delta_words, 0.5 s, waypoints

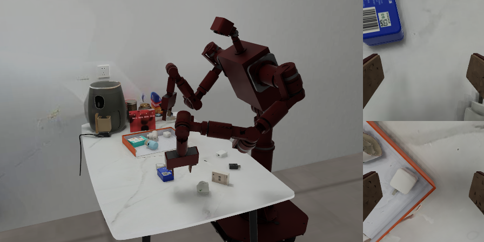R -91 721 2058, -15 99 5, 32 0 95, 74. L -1 770 1446, -1 87 49, 97 -10 21, 72. Camera 841, 0 34 94, 100 0 0

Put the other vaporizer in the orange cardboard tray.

L right 94 up 30 near 75 tipaway 10 cw 15 tipleft 6 open 1
